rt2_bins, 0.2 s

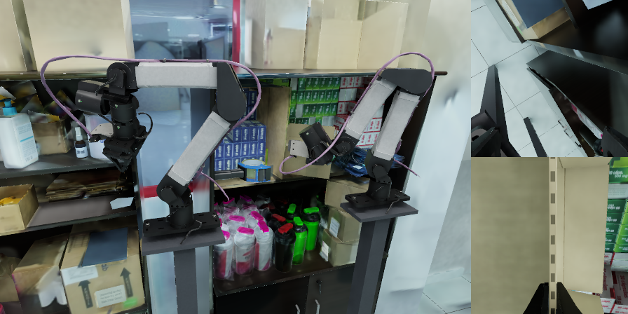R 254 -204 134, 94 -30 -17, 15 -10 98, 3. L 104 438 191, 39 6 -92, 84 -43 33, 61. Camera -695 352 460, 91 -25 -33, -26 -97 1

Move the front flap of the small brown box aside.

0 128 127 128 127 130 129 255 128 128 128 128 128 128 83
